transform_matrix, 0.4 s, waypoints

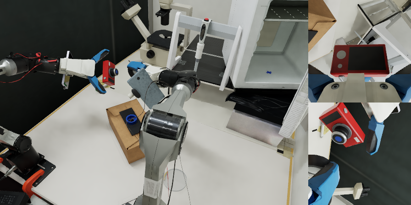R 419 28 266, 24 90 -37, -23 42 88, 40. L 376 115 256, 63 -69 -37, 74 38 56, 98. Camera -208 -416 820, 63 35 -69, 48 -88 -1
right matrix: -0.945 -0.227 0.237 0.419 0.124 0.420 0.899 0.028 -0.304 0.878 -0.369 0.266; gripper: 0.040
left matrix: 0.244 0.741 0.626 0.376 0.621 0.377 -0.688 0.115 -0.745 0.556 -0.368 0.256; gripper: 0.098

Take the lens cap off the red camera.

right matrix: -0.766 -0.554 0.326 0.420 -0.109 0.612 0.784 -0.043 -0.633 0.565 -0.529 0.206; gripper: 0.030
left matrix: 0.516 0.670 0.534 0.364 0.752 -0.055 -0.657 0.087 -0.410 0.740 -0.532 0.242; gripper: 0.077
